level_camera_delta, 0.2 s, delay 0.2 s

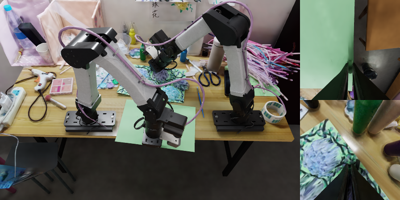R 18 768 809, -37 85 38, 71 0 71, 6. L 12 759 398, -2 100 1, -15 1 -99, 8. Camera 784, 0 78 62, 100 0 0

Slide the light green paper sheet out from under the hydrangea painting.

R503504496498500498499 L501491483499496498492
